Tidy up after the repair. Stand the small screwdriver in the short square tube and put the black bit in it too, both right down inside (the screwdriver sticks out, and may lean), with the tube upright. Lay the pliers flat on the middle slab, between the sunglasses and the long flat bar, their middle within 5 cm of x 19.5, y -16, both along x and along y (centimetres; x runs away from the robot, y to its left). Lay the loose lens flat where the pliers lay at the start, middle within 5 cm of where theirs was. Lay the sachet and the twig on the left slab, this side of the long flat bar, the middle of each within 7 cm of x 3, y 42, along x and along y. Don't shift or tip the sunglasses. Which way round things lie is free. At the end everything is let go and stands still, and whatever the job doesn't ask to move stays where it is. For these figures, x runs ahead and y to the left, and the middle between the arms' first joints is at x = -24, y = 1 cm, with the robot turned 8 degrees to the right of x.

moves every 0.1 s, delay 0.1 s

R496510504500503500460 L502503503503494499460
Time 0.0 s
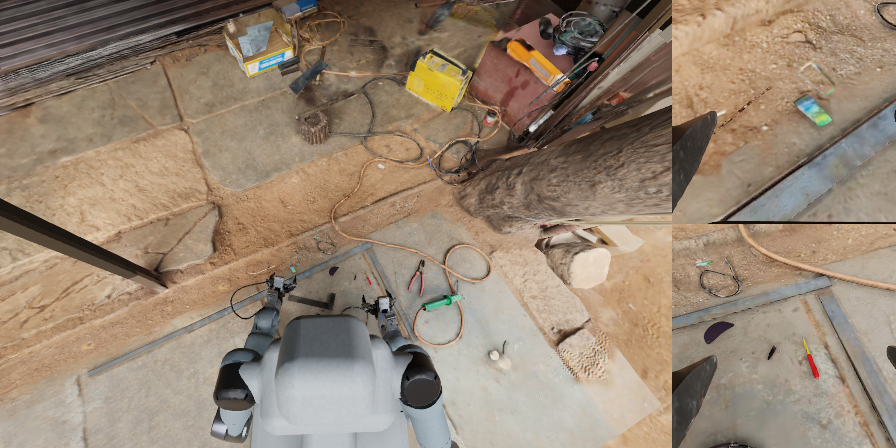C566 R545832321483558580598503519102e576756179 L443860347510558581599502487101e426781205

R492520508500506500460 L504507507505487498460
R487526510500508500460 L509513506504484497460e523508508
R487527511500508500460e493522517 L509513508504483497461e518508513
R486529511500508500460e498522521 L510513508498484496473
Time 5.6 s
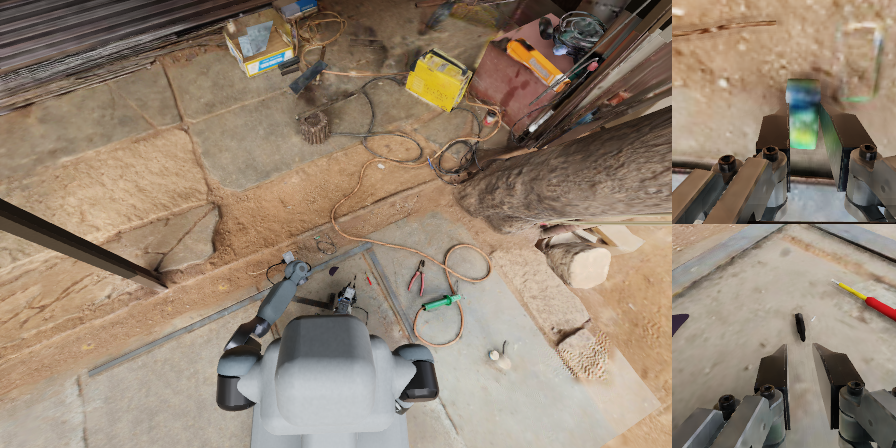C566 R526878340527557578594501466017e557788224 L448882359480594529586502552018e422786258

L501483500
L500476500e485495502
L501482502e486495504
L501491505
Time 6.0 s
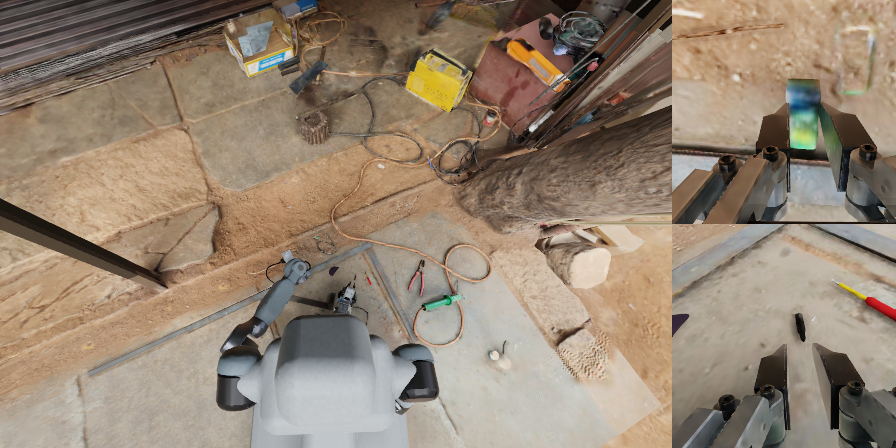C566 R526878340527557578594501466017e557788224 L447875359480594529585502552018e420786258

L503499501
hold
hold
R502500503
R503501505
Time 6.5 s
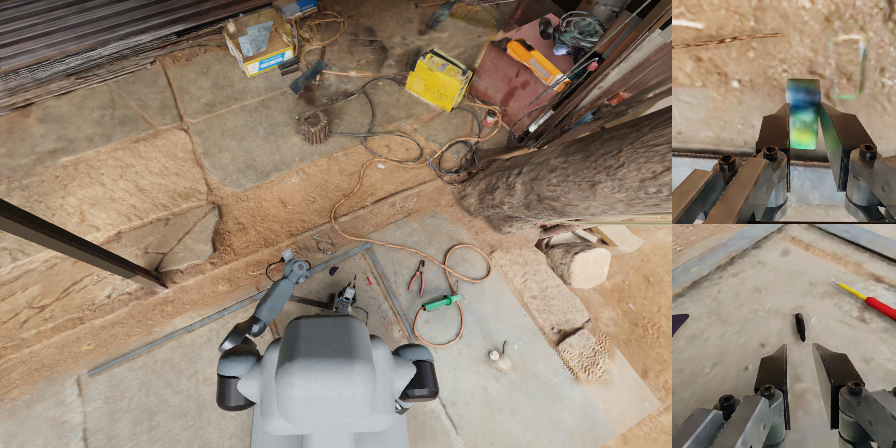C566 R526878340527557578594501466017e558788225 L448875359481594529586502552018e419785259

R503501506e513501514
R504502506e517501517
R502499508501498499500
R500500507
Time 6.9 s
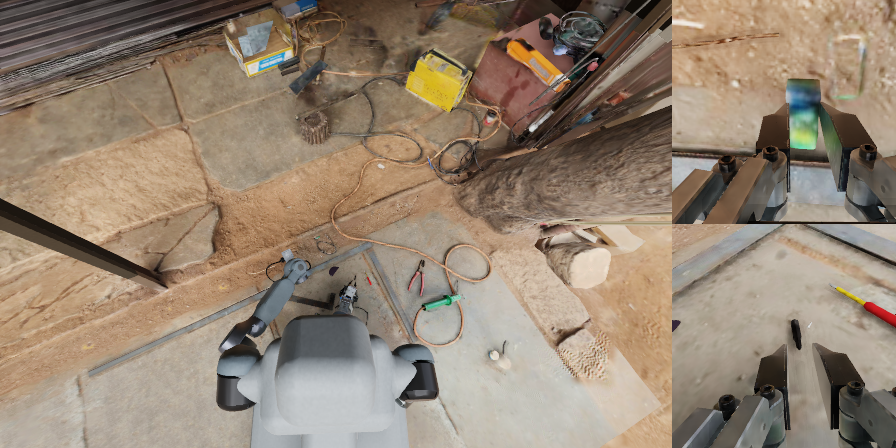C566 R527878343527557578594501466017e562789230 L448875359481594529586502552018e419785259

R502501506
R503501507e512500514
R503501505e514500515
R502500507500498499500
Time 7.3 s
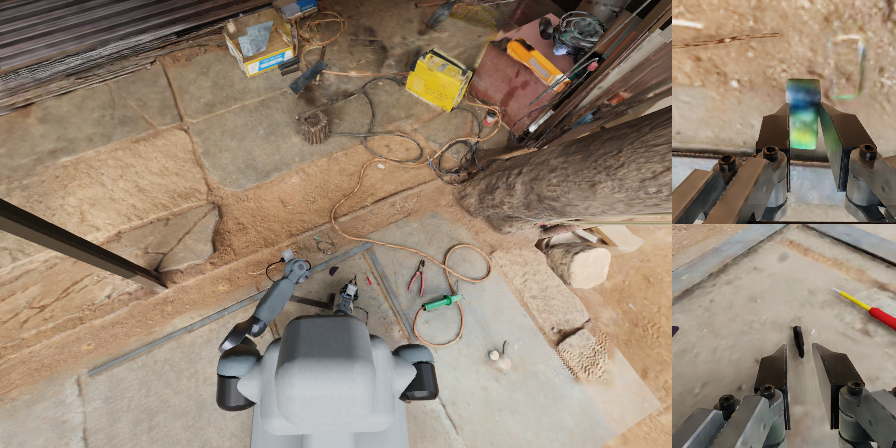C566 R528879345527557578594501466017e563789232 L448875359481594529586502552018e419785259

R501501506
R503501506
R503502505e508499511
R503504505e508499513
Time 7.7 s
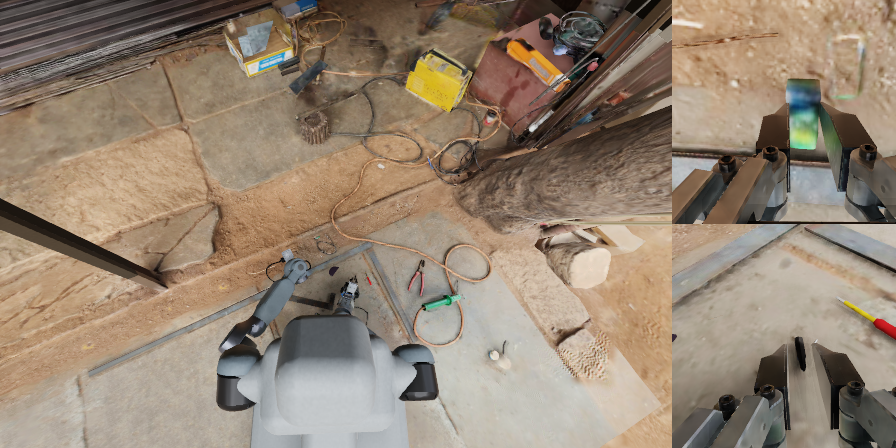C566 R529880347527557577594501467017e566789236 L448875359481594529586502552018e419785259

R502502506
R500504503
R499506501
R499506500
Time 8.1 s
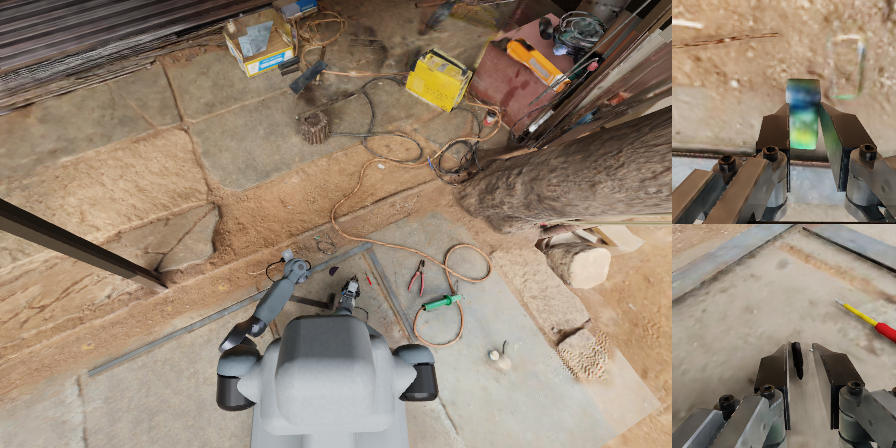C566 R530881348527557578594500467017e567789240 L448875359481594529586502552018e419785259

R498504500e505499509
R499504500e507499510
R499503502
R500504500
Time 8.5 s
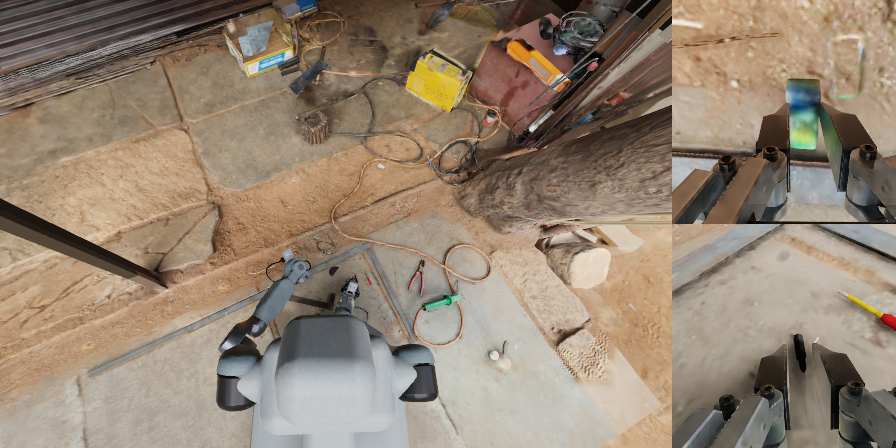C566 R530883348527557578594500467017e567789242 L448875359481594529586502552018e419785259

R499505500
R498505500
R499505500e504499508
R500500500
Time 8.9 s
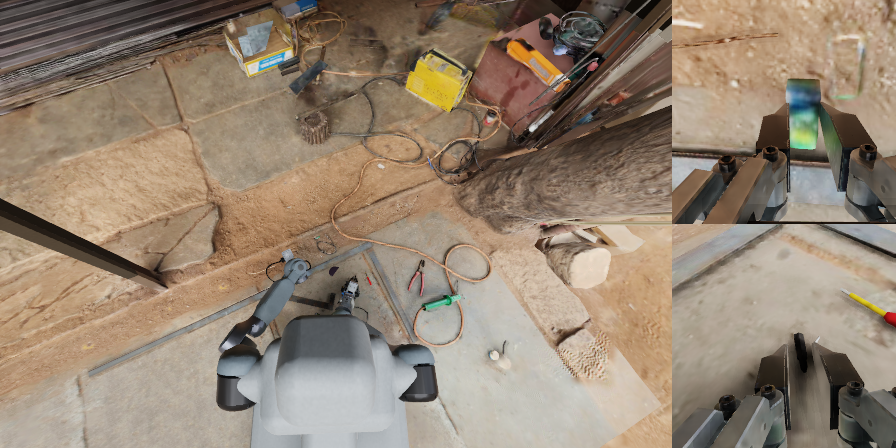C566 R530884349527556578594501467016e567789243 L448875359481594529586502552018e419785259

R500500500500500500500
hold
hold
R499501499500500500483
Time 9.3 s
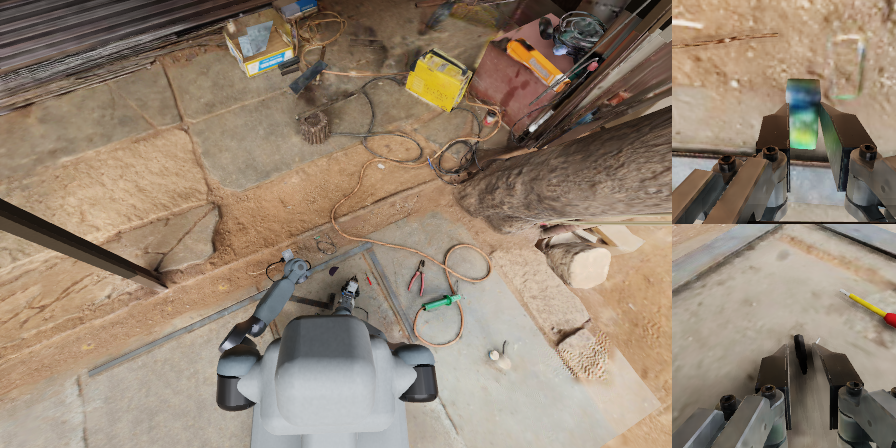C566 R530884349527556578594501467016e568789245 L448875359481594529586502552018e419785259

R499501499500500500483
R500500500500500500491
R500500500500500500494
R500500500500500500494
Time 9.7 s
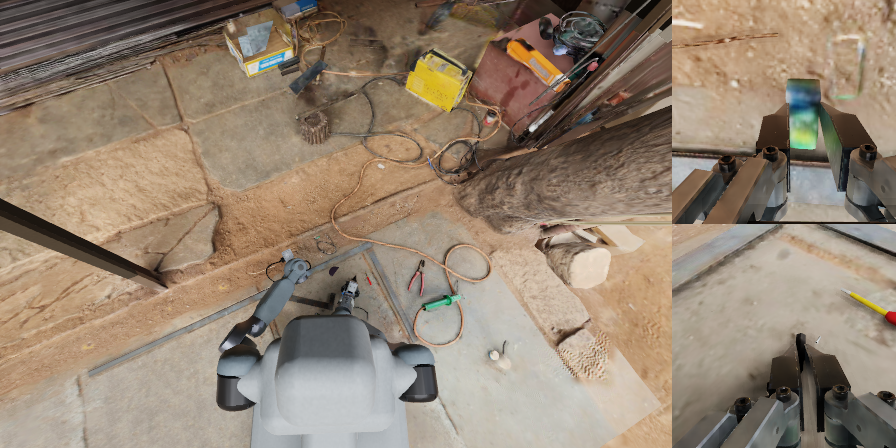C566 R530884349527556578594501466006e568789245 L448875359481594529586502552018e419785259

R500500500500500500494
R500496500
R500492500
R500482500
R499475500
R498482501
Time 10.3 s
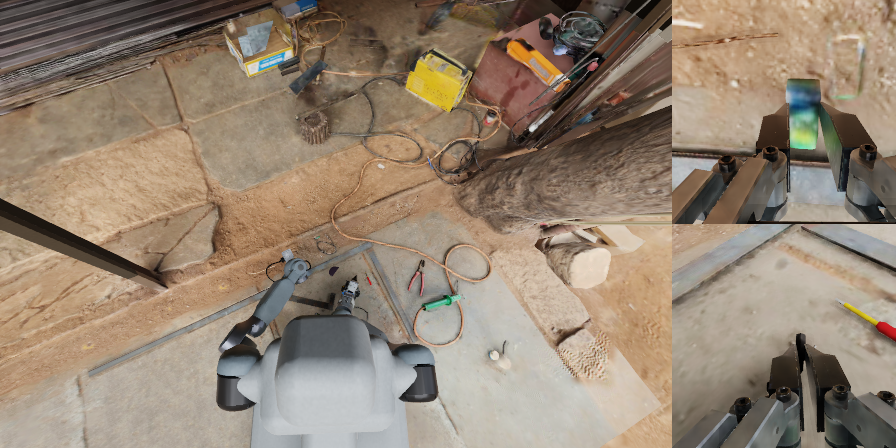C566 R530878348528556578594500466000e570788244 L448875359481594529586502552018e419785259

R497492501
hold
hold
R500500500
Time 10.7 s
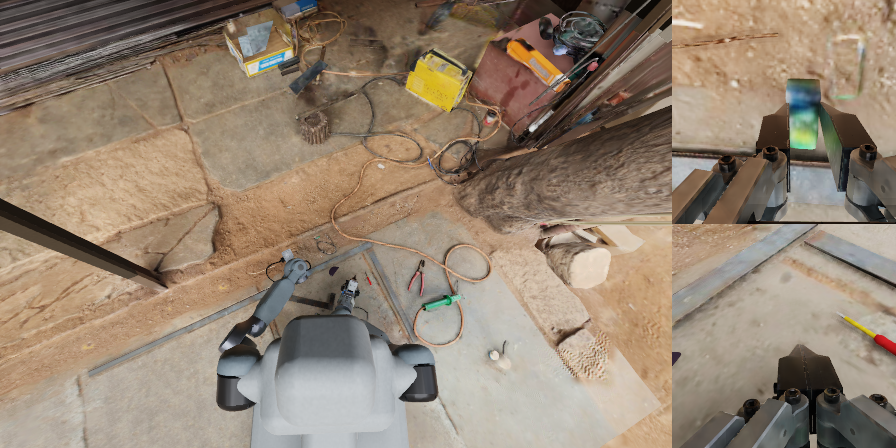C566 R529877349527556578594501466000e572788243 L448875359481594529586502552018e419785259

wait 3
R500493500495500502517
R500486500490500504517
R500485505487500506514
R499492505485500507500
R500494507484500507500
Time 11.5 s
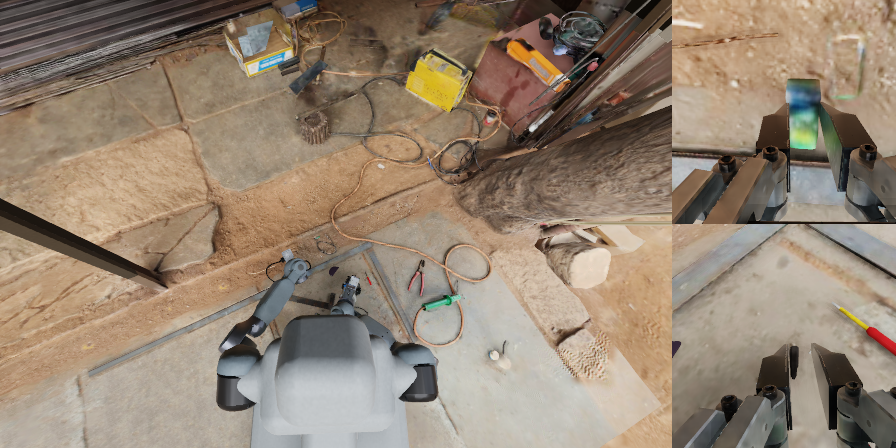C566 R529875347523571567594500467016e576787244 L448875359481594529586502552018e419785259

R501494507484500507500
R501493508484501507500
R502494507484501507500
R501494508484500507500
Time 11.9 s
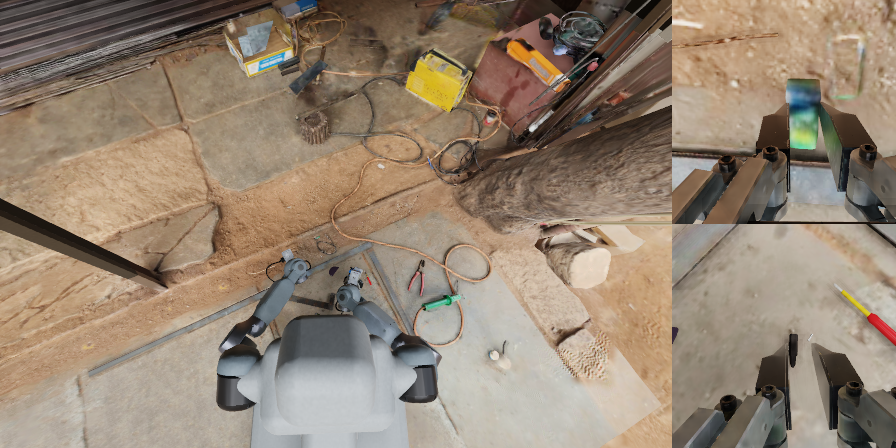C566 R529875347515588546594501467016e578786249 L448875359481594529586502552018e419785259

R501495507484500506500
R502496508484501506500
R502498506484501506500e505491537
R504498507484500506500e509488542
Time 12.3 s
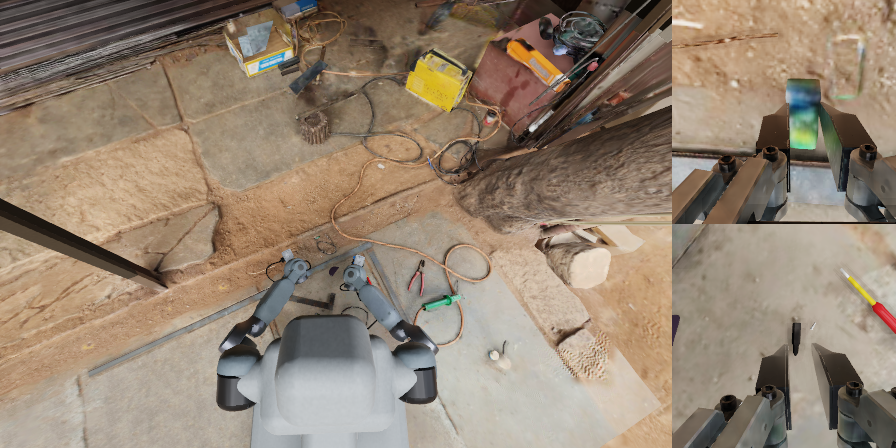C566 R528874347506598521594502467016e576785259 L448875359481594529586502552018e419785259

R507498508484499505500
R504501506487500504500
R503504505491501503500e503489528
R502507502492500503500e508487527
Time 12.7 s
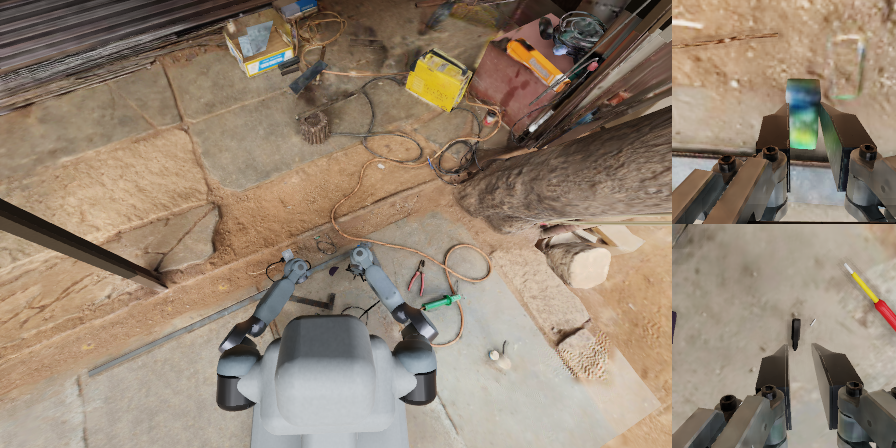C566 R529875348498600500594502467016e576782272 L448875359481594529586502552018e419785259

R506507504493499501500
R503504503496500500500
Re502496506
Re504497503
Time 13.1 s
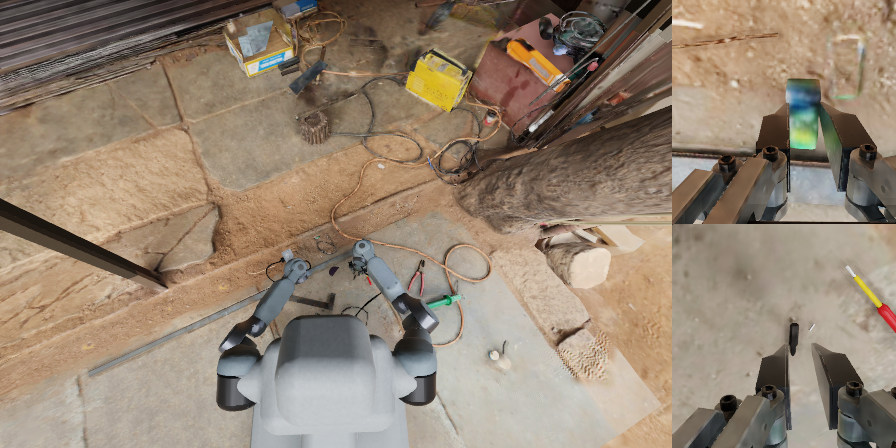C566 R529877349496600492594501466016e577778279 L448875359481594529586502552018e419785259

hold
hold
hold
R499503499500502501500
R498506499500504501500
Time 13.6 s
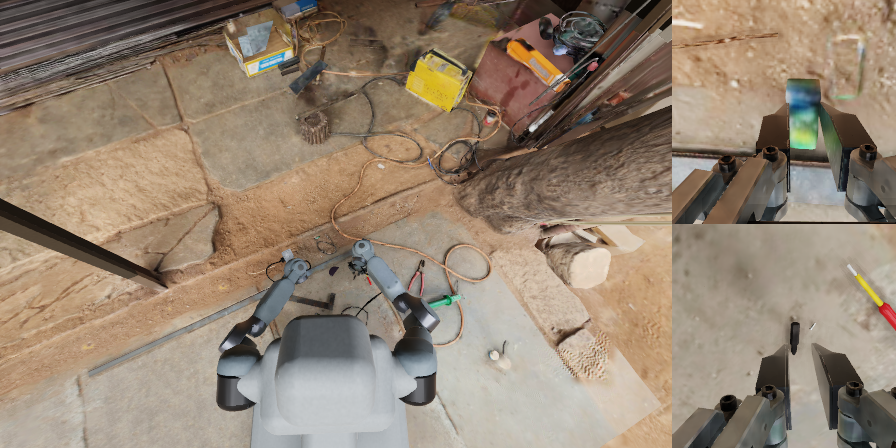C566 R529877349496600493594501466016e578777281 L448875359481594529586502552018e419785259

R499506498500504500500e508494506
R499506498500503500500e510491509
R502506500500502499500
R500506499500503499500
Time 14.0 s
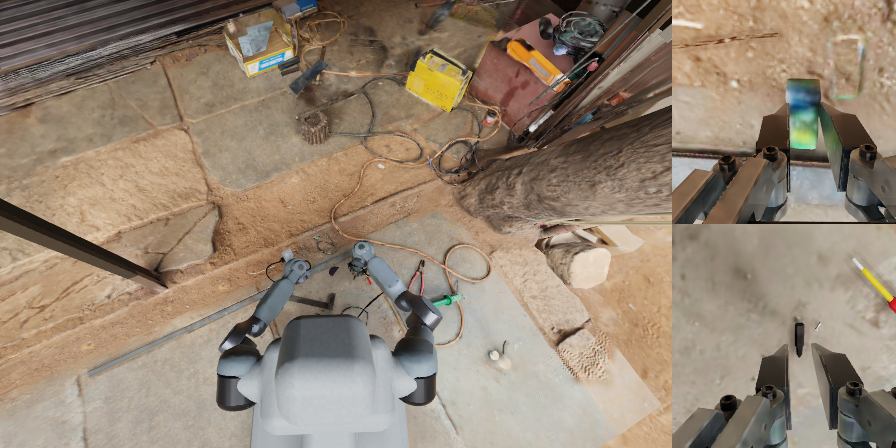C566 R529879348495600493592502461016e580776282 L448875359481594529586502552018e419785259

R498507499e505493508
R498508499e507491511
R504505500
R502504500
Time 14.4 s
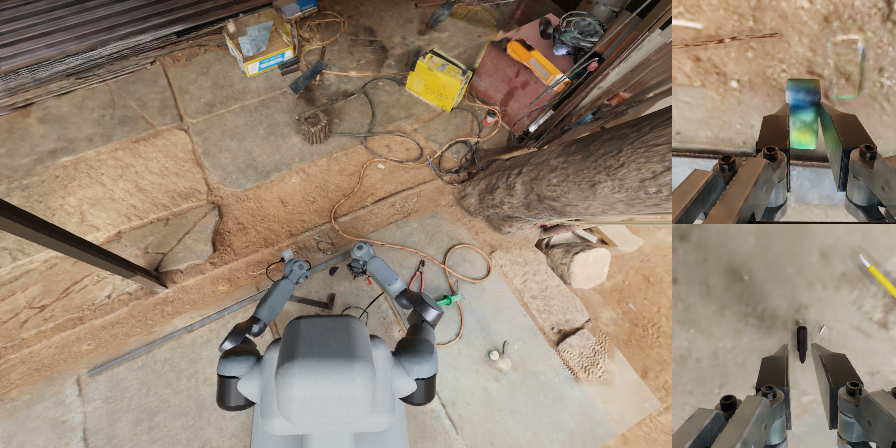C566 R529882348495600493591501459016e581774285 L448875359481594529586502552018e419785259

R500504500
R500505500e504493508
R499504500e505492510
R502503501
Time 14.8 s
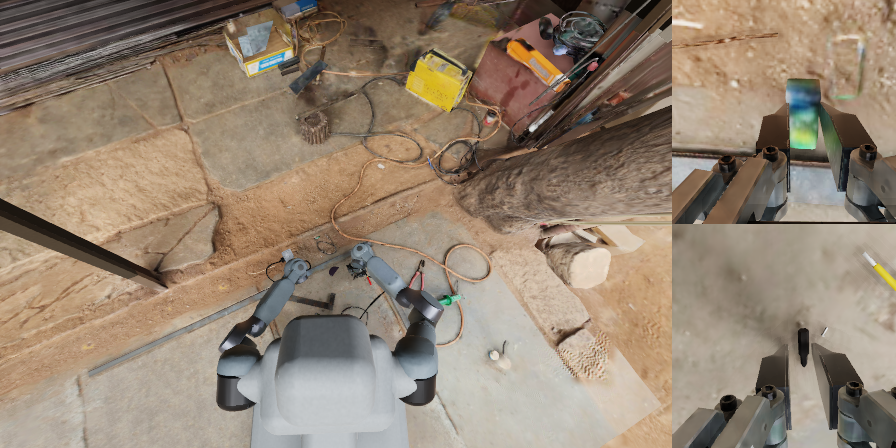C566 R528884348495600493591502459016e581773286 L448875359481594529586502552018e419785259

R501504500
R500504500
R500500500
R500500500
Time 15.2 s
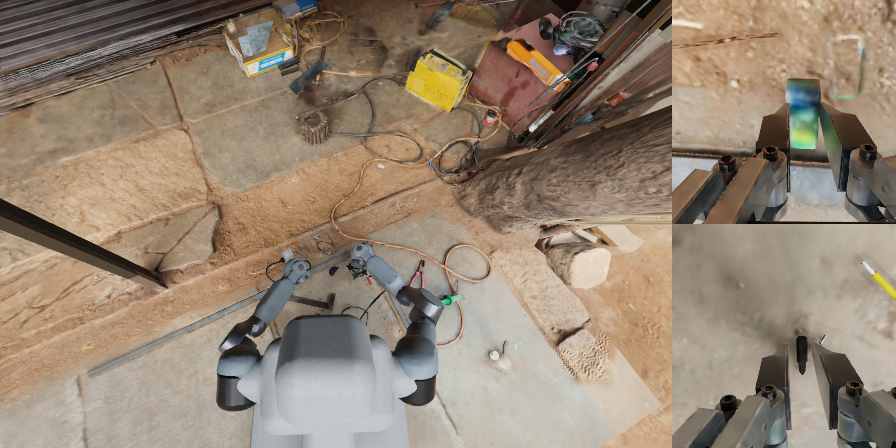C566 R529884349495600493591501459016e581772288 L448875359481594529586502552018e419785259

hold
hold
R500500499500500500483
R500500499500500500484
R500500500500500500491
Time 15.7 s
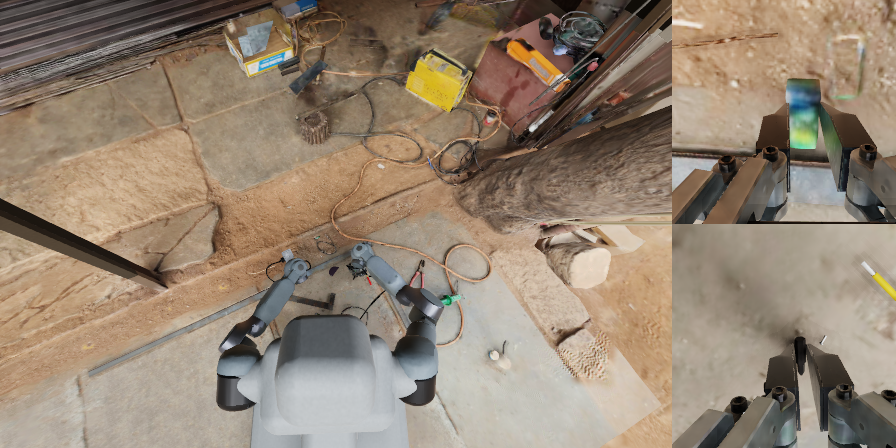C566 R529884349495600493591501459008e582772288 L448875359481594529586502552018e419785259

R500500499500500500494
R500500499500500500494
R500500499500500500494
R499496500
R499492500
R499483500
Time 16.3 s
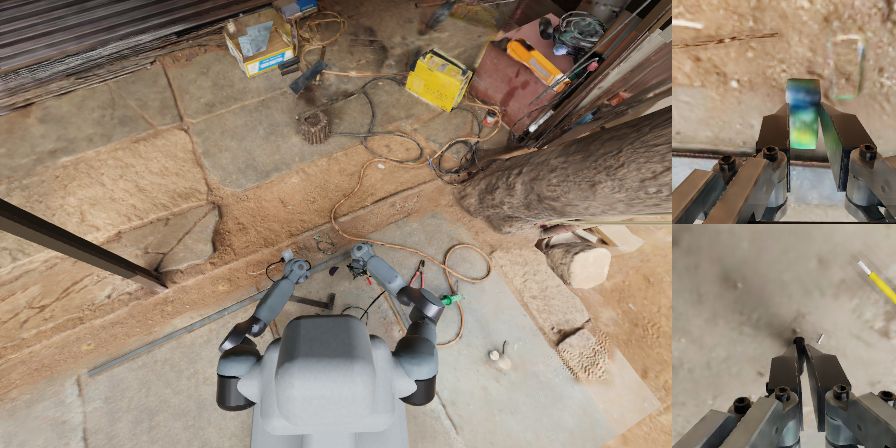C566 R529883348496600493591501459007e582772288 L448875359481594529586502552018e419785259

R499475501
R498482502e511491505
R497493502e506493506
R499499501
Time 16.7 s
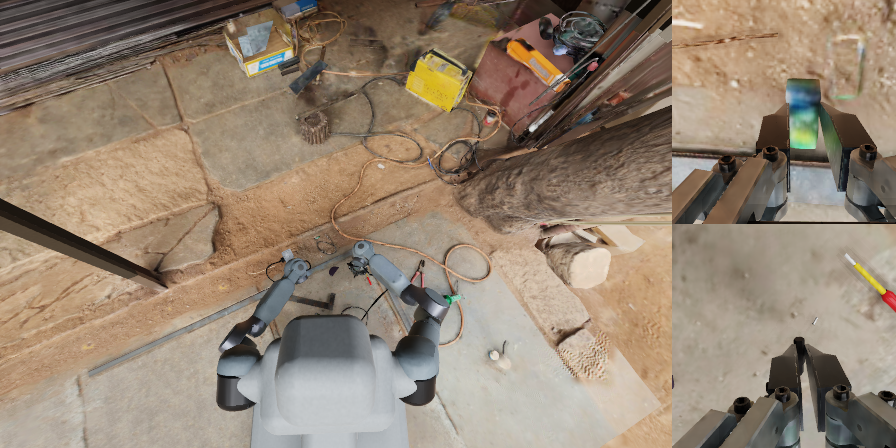C566 R529877348495600493591501458007e585770288 L448875359481594529586502552018e419785259

hold
R498499501
R498499501
R498499501
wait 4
R495495495504494502493 L490498488
R490491489507489503493 L481497476
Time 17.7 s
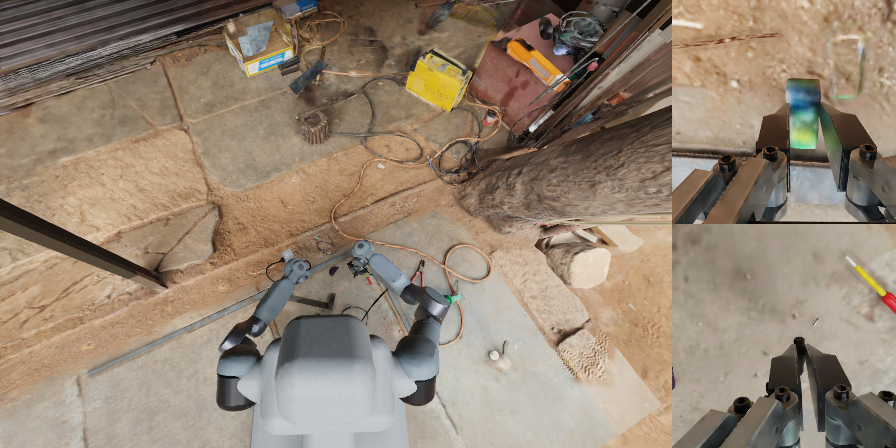C566 R528876349494600496592504461007e587769288 L447874358481594530586501551018e418785257

R494494488504492501493 L483500480
R491494488505492502493 L486500481
R490492488508488503494e521490494 L483498477
R492494486506490502494e518489497 L481500478e477492483
